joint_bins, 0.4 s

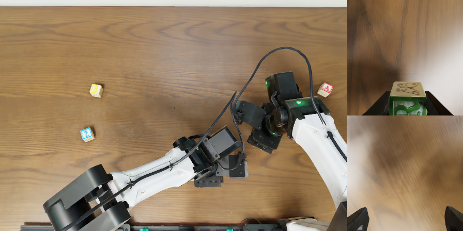R joints 9 86 56 -53 -5 -55, 274 -196 106, 12 10 -99, 90 -44 7, 69. L joints -59 101 60 -32 11 32, 171 -76 65, 0 -34 -94, -100 0 0, 29. Camera 38 36 920, 33 0 -95, 0 -100 0

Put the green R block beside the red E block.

128 128 128 128 128 128 200 130 130 121 136 129 130 54
